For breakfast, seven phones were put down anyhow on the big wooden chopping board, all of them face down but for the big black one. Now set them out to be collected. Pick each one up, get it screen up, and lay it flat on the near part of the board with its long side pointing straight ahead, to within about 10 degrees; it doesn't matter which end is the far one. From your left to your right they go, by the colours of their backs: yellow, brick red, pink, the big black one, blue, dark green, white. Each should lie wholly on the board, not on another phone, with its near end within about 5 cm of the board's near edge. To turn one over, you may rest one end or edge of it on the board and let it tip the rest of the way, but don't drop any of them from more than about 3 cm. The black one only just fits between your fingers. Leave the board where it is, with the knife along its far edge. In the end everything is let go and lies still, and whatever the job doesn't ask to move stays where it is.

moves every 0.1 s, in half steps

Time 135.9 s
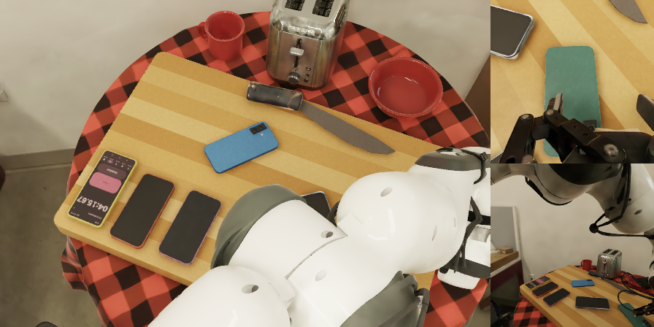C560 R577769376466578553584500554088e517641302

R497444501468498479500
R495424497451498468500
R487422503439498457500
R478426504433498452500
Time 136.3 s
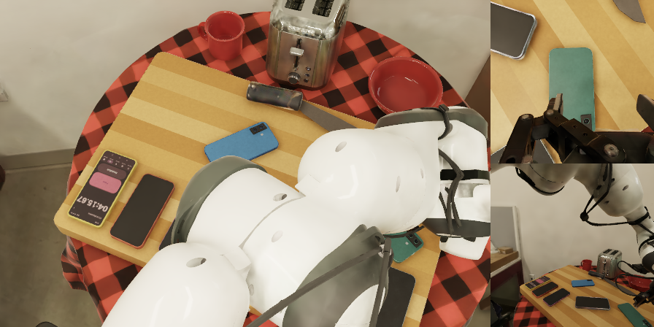C560 R577759377476591533583502555088e507633307

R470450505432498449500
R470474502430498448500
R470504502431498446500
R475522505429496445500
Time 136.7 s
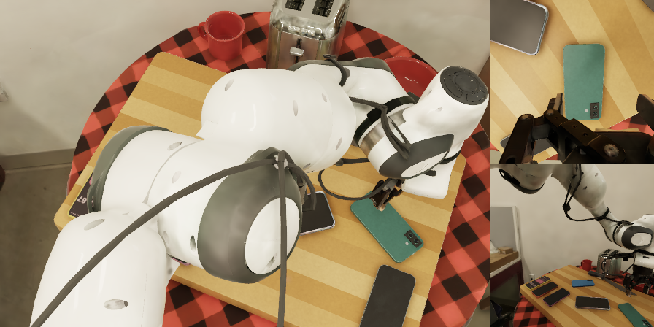C560 R570752378499600498583502556088e487629317

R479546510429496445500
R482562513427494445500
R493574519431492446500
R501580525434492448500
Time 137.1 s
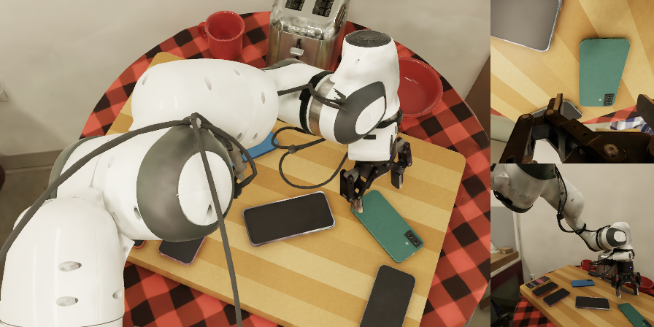C560 R563757377521591465584502555088e473641326

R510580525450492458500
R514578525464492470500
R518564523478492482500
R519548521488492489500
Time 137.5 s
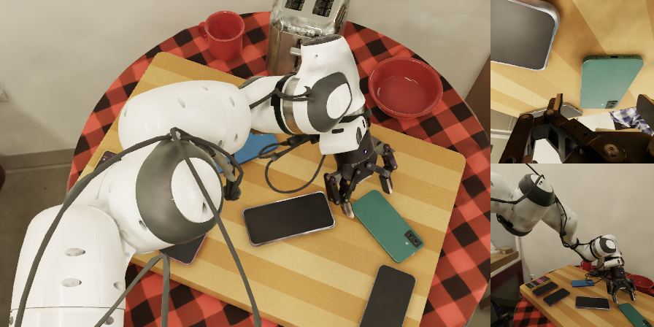C560 R562766378534580450583500556088e471659329

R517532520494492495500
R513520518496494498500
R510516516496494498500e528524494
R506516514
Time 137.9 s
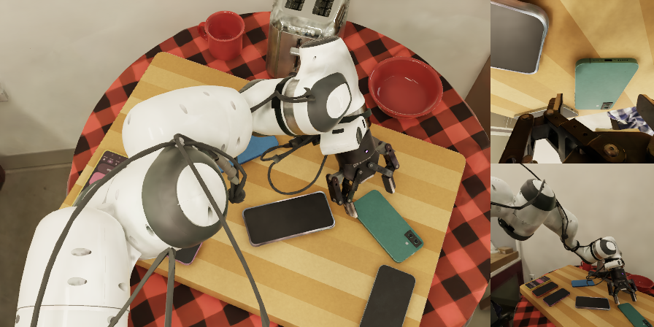C560 R564767378536578449582499557088e473662328

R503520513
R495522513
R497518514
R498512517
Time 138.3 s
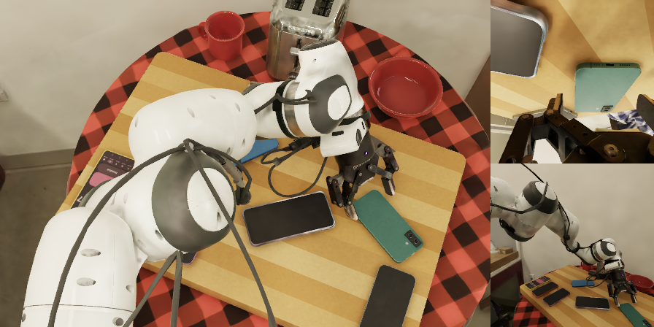C560 R564769378536578448582500557088e474663328

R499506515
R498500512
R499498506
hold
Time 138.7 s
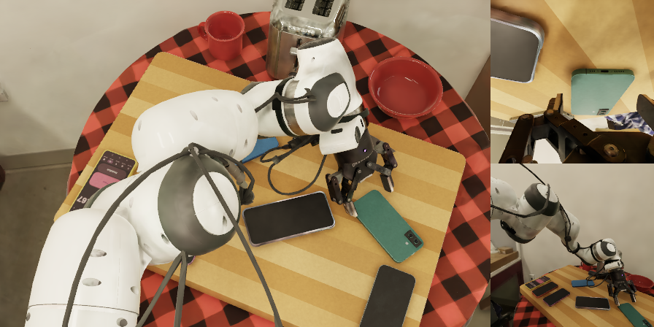C560 R564770380537578449581499558088e475665328

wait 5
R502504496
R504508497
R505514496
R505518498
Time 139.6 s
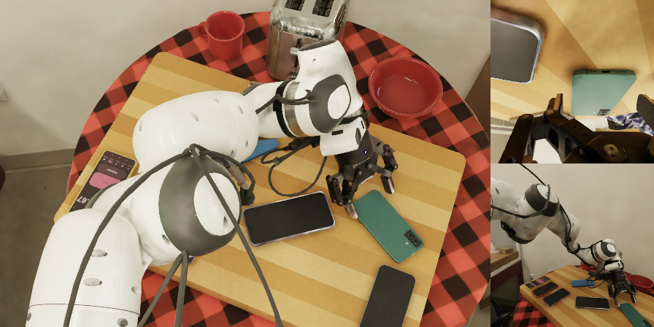C560 R564771379537577449581500558088e476665328

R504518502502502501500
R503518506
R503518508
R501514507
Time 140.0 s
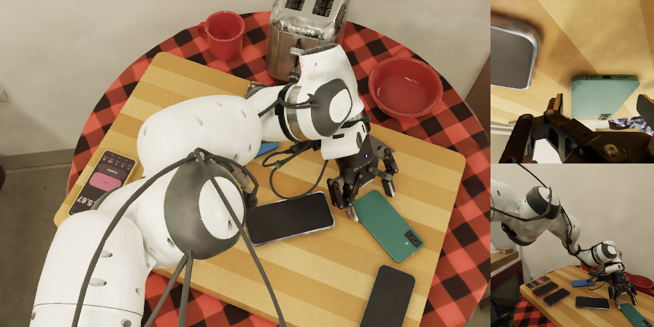C560 R565773379537578449582500558088e477667327

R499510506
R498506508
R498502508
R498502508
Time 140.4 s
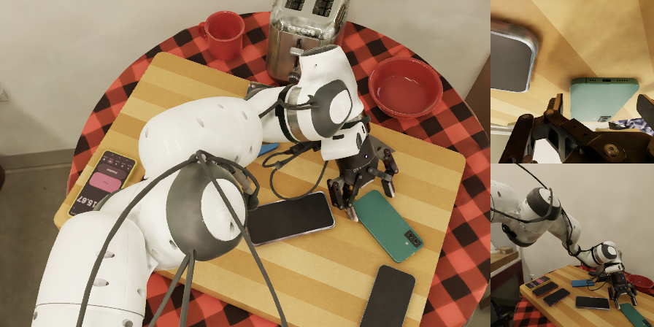C560 R565773379537578449582500558088e477668327

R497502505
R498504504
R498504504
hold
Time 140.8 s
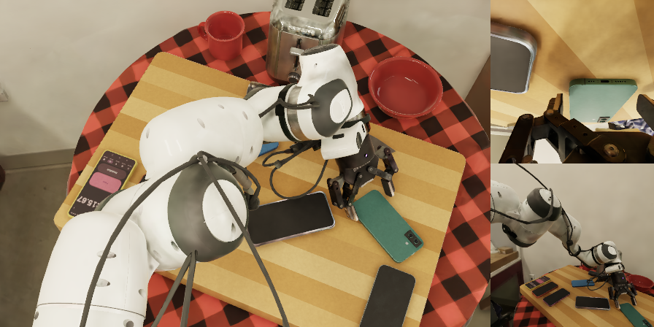C560 R565774380537578449582499558088e478668327

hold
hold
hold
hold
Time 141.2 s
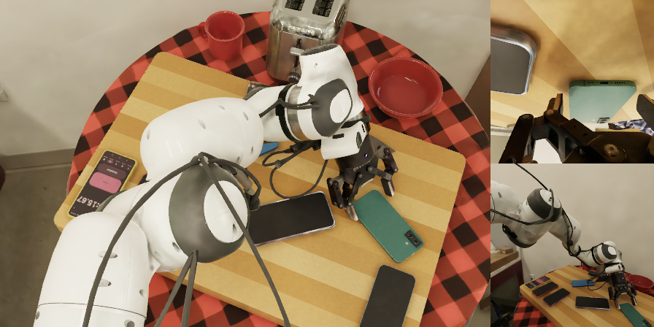C560 R565774380536578449582499558088e478668327

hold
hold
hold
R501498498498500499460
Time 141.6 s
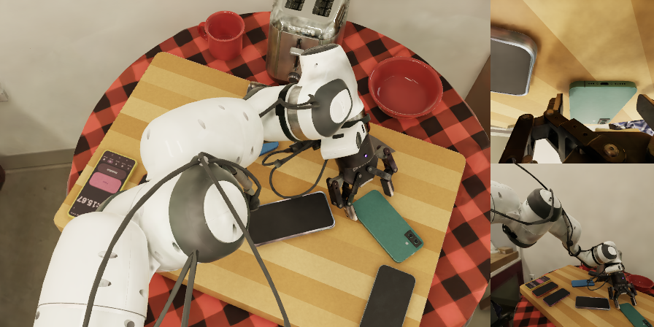C560 R565774380536578449582500557086e478668327

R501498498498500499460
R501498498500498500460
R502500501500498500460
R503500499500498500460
